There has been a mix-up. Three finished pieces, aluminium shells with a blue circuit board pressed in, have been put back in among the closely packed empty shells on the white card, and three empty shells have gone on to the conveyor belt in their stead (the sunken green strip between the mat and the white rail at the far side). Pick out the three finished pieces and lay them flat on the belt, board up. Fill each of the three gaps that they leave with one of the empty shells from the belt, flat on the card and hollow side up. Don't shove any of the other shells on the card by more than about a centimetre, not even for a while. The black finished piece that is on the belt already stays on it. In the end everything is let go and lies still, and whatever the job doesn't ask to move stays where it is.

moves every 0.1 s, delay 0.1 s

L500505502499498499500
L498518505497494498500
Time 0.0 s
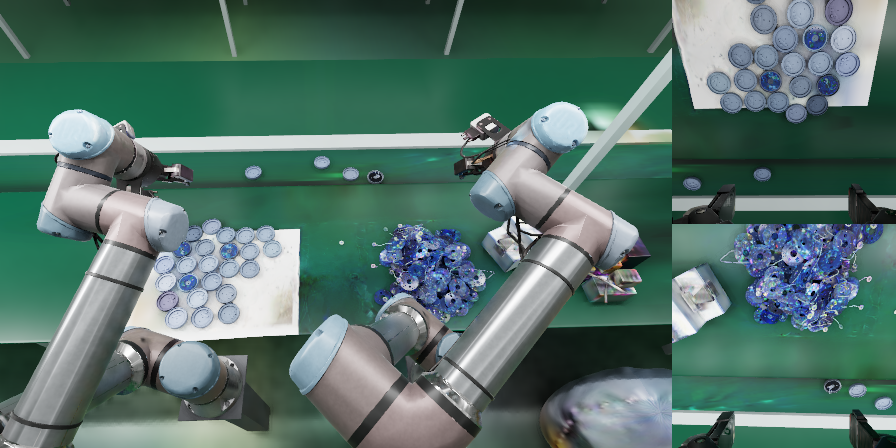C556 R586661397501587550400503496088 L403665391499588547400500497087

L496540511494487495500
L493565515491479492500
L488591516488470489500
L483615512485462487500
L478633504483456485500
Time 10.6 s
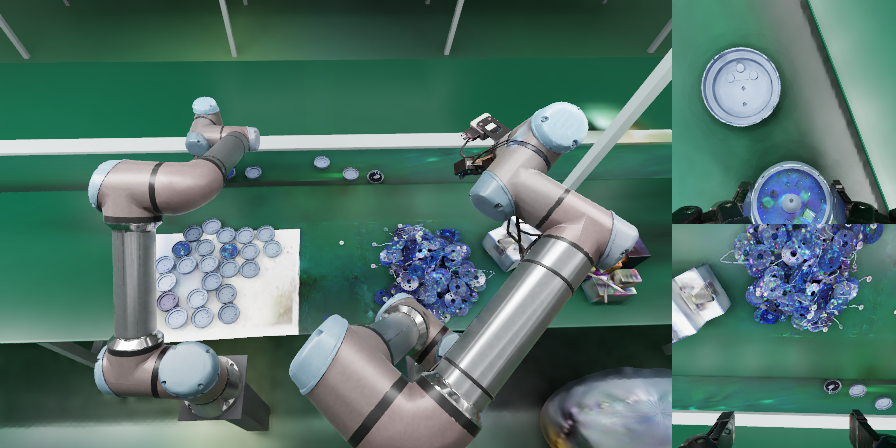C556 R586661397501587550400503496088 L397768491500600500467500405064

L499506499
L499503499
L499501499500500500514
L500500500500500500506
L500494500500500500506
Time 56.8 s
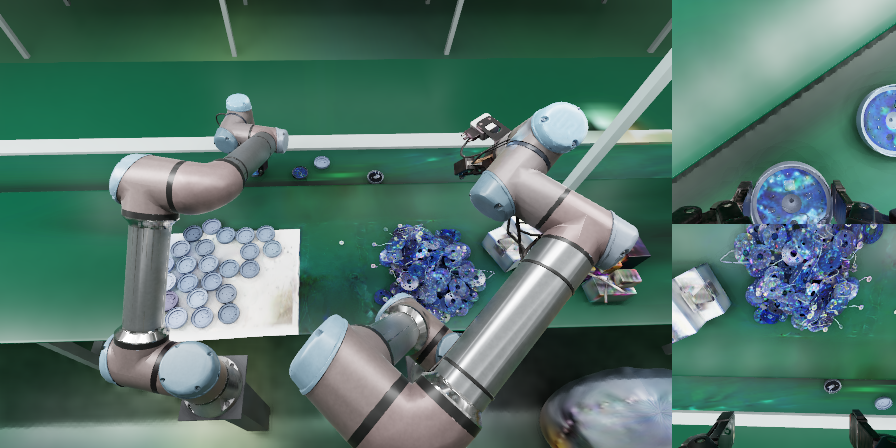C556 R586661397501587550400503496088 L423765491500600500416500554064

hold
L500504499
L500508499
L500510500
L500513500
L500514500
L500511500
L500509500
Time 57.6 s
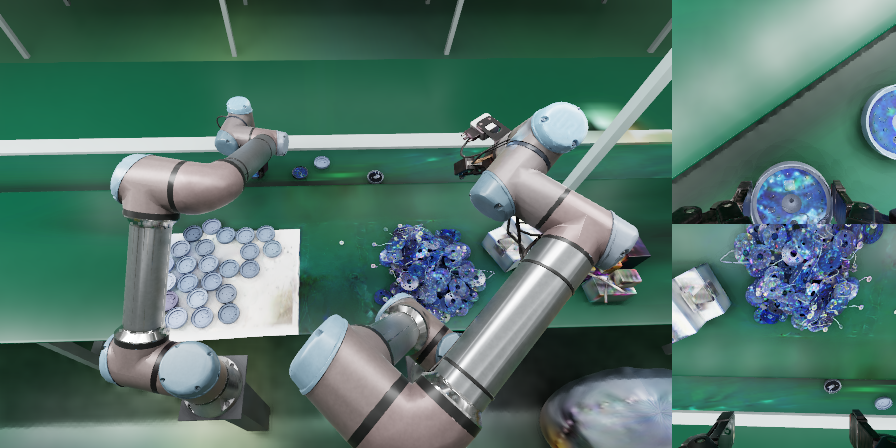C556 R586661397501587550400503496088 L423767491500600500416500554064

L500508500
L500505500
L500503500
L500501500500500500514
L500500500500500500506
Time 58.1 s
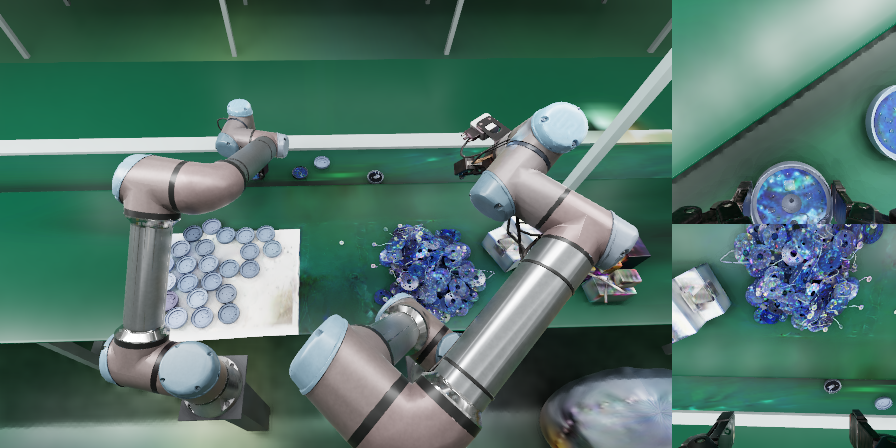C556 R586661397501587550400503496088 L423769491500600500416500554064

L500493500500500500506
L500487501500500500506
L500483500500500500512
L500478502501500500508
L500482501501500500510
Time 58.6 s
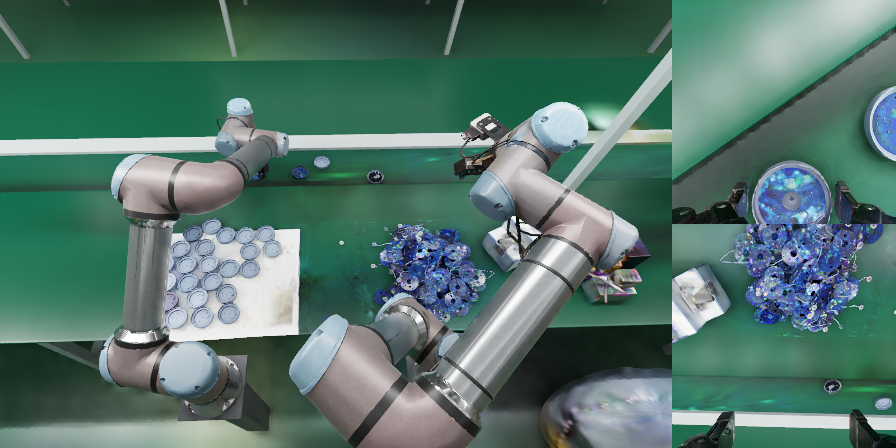C556 R586661397501587550400503496088 L423768491500600499416501554070

L500486501501500500510
L501491501
L501494501
L501496501
L501497501
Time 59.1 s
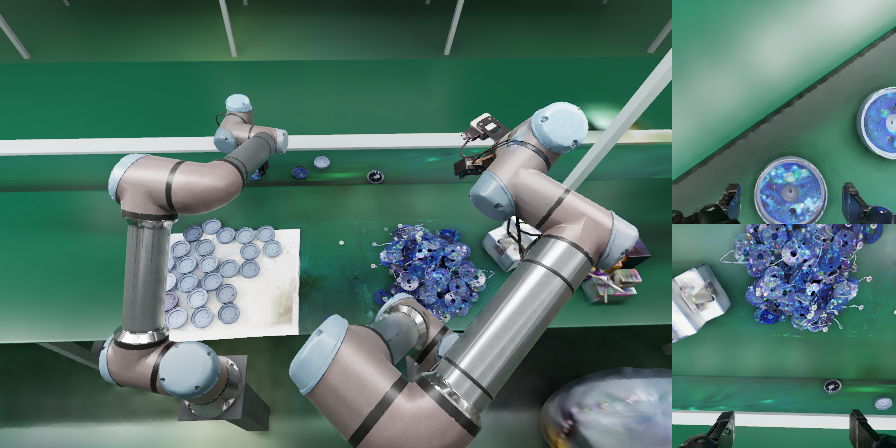C556 R586661397501587550400503496088 L423764491500600500416500554080

L501498501
hold
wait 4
L508501504
L530501515
L563502528
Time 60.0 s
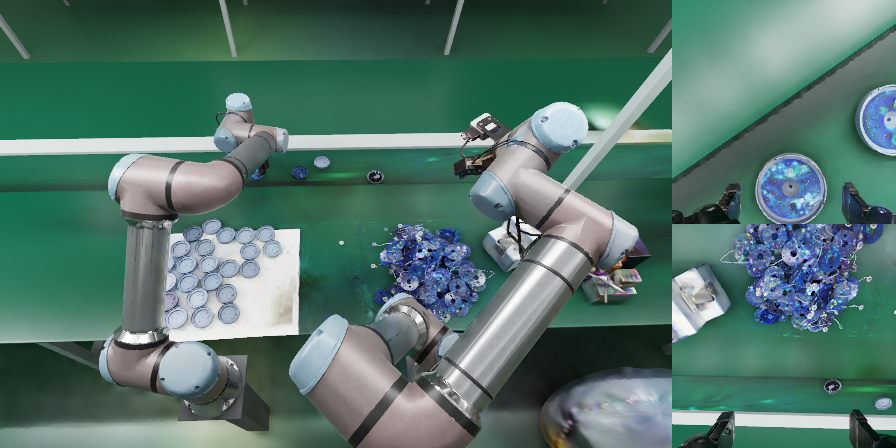C556 R586661397501587550400503496088 L424763492500600500416500554080

L599505539
L631506543
L610506534
L622508528
L624509520
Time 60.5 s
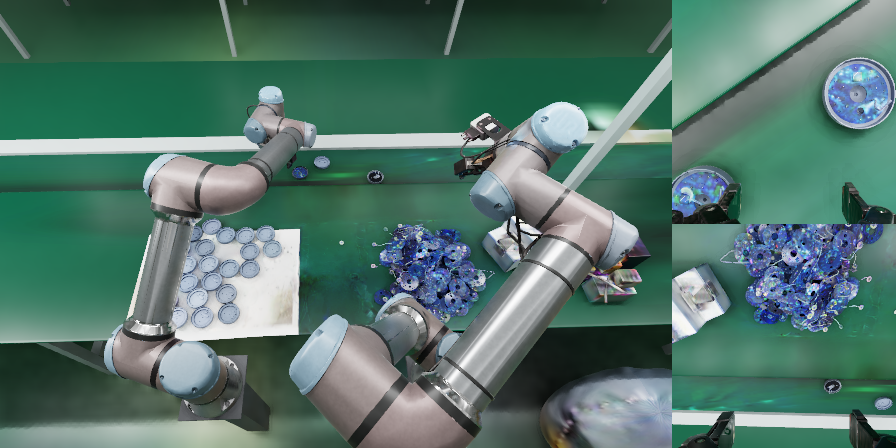C556 R586661397501587550400503496088 L451764502500600500416500554080

L622509513
L604508507
L573507502
L544505500
L523504499
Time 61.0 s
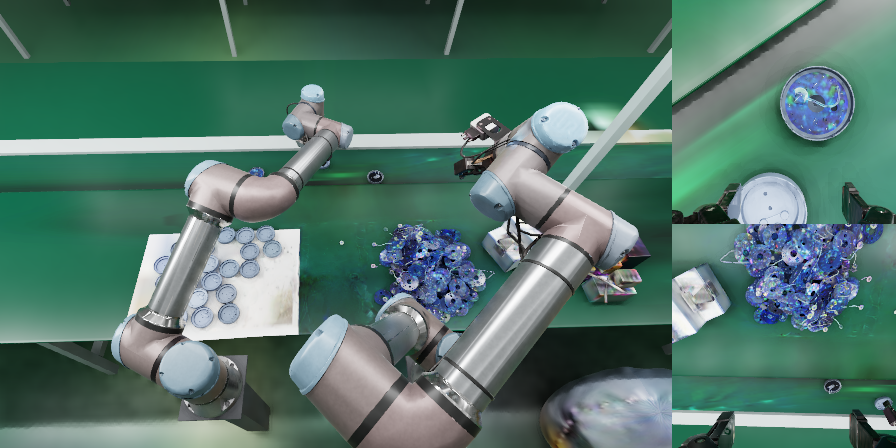C556 R586661397501587550400503496088 L483765507500600500416500554080

L511503499
L505503499
L502503499
L500502499
L500502500
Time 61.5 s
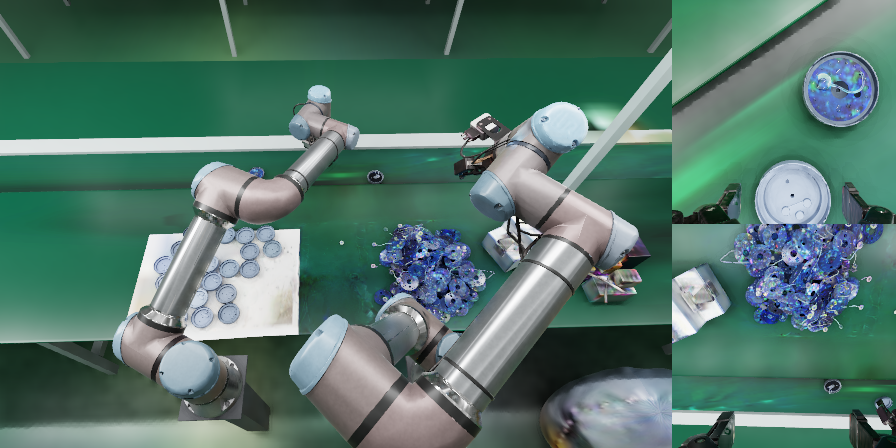C556 R586661397501587550400503496088 L488766507500600500416500554080

hold
hold
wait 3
L500500503
L501501506
L501504506
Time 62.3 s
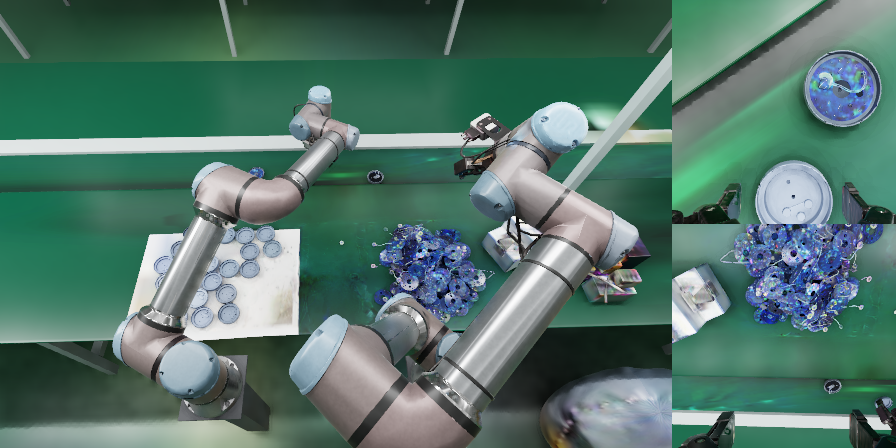C556 R586661397501587550400503496088 L488767507500600500416500554080

L501507505
L500509503
L500510502
L500509501
L500508501
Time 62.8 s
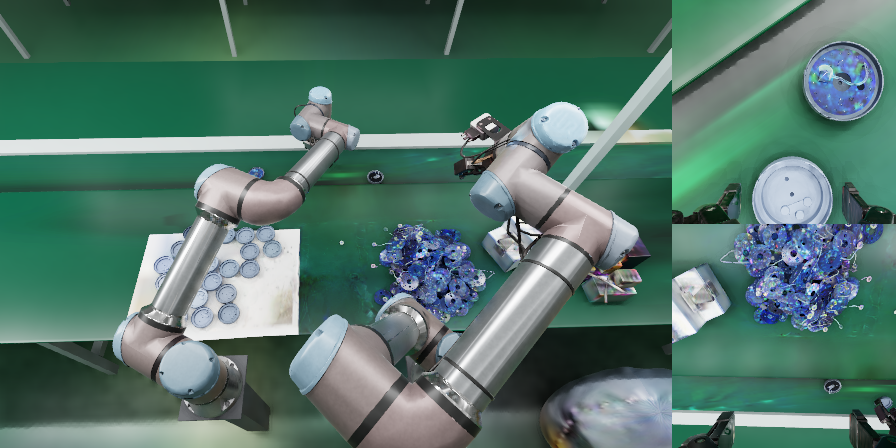C556 R586661397501587550400503496088 L488768508500600500416500554080

L500506500
L500504500
L499502500500500500468
L499500500500500500468
L499499500500500500468
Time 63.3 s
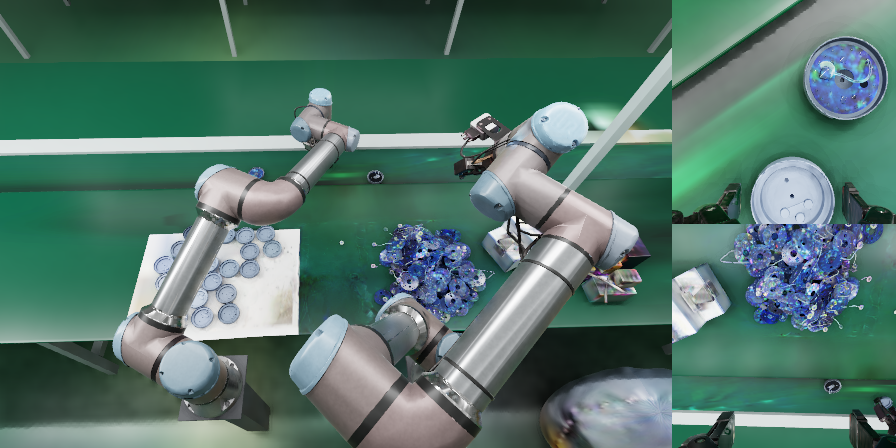C556 R586661397501587550400503496088 L488770508500600500416500554080

hold
L500499500500500500481
L500498500500500500484
L500492500500500500484
L500486500500500500484
L500480500
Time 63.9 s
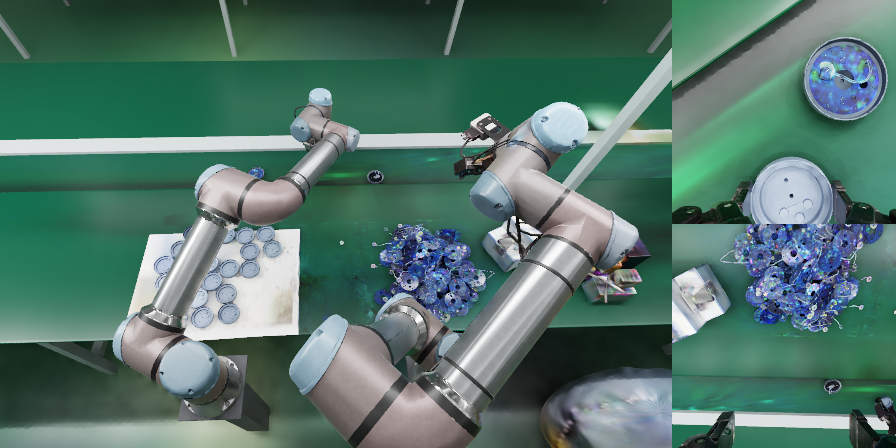C556 R586661397501587550400503496088 L488770508500600500416500554064

L500475501
L500477501
L500482501
L500488501
L501492501
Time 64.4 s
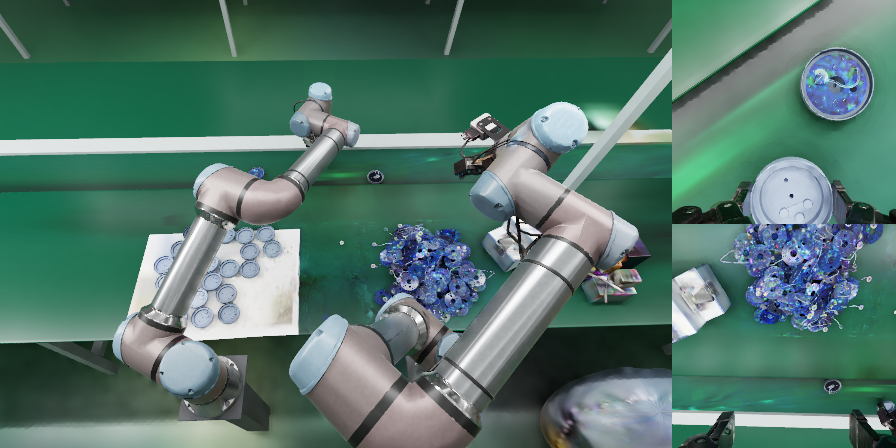C556 R586661397501587550400503496088 L488764508500600500416500554064

L501495500
L501496500
L501497500
L501498500
hold
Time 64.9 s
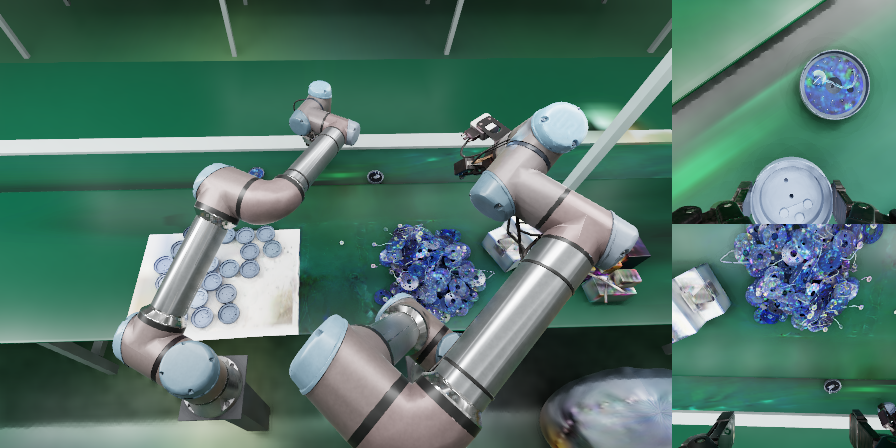C556 R586661397501587550400503496088 L488763508500600500416500554064

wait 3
L499500500
L495498498
L490495495
L483492491
L475488486
L468486481
L461483474
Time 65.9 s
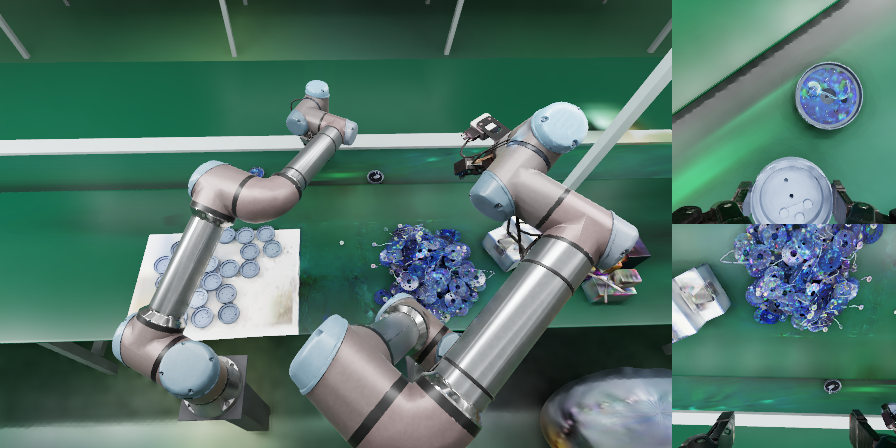C556 R586661397501587550400503496088 L485761506500600500416500554064

L454482467
L447481458
L441481449
L436482440
L432484430
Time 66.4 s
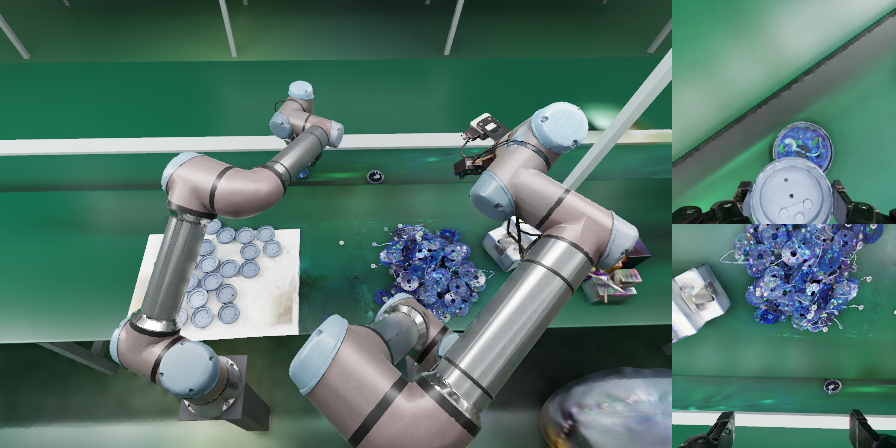C556 R586661397501587550400503496088 L472755496500600500416500554064

L429487421
L427490412
L426494404
L426498397
L427502391
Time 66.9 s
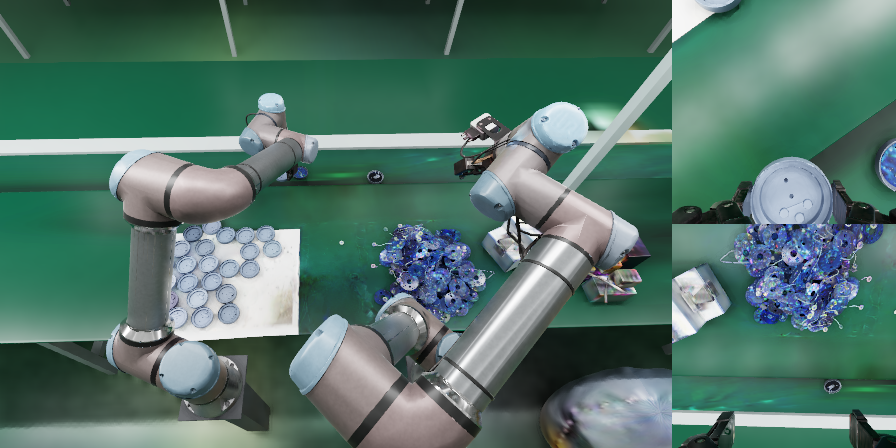C556 R586661397501587550400503496088 L451751472500600500416500554064

L444503415
L447506413
L448508411
L447511404
L447514399
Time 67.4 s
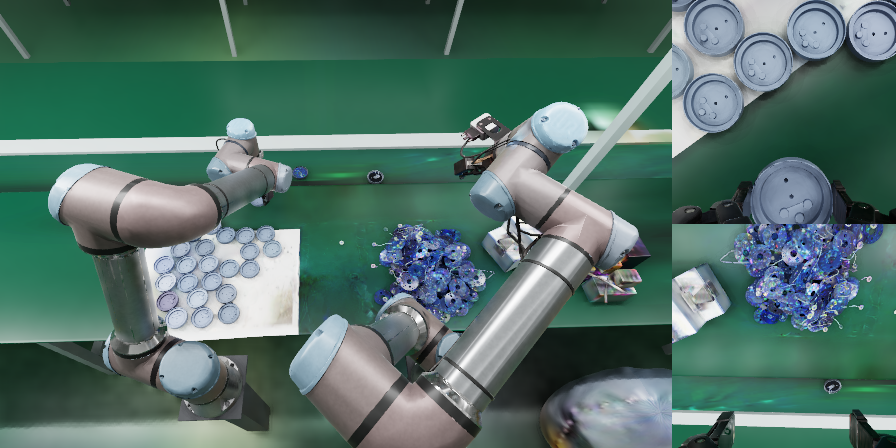C556 R586661397501587550400503496088 L433752444500600500416500554064

L450516400
L454517405
L460517413
L466516425
L473514439
